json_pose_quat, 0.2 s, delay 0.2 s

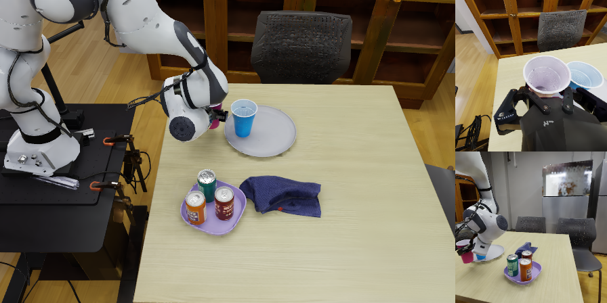R 482 187 114, 18 81 -55, 98 -22 -1, 72. Camera 542 -783 1003, 0 66 -75, 100 0 0
{"arm": {"position": [0.482, 0.187, 0.114], "rotation": [0.299, -0.690, -0.548, -0.366], "gripper": 0.072}}

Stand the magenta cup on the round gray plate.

{"arm": {"position": [0.510, 0.186, 0.234], "rotation": [0.306, -0.676, -0.567, -0.358]}}
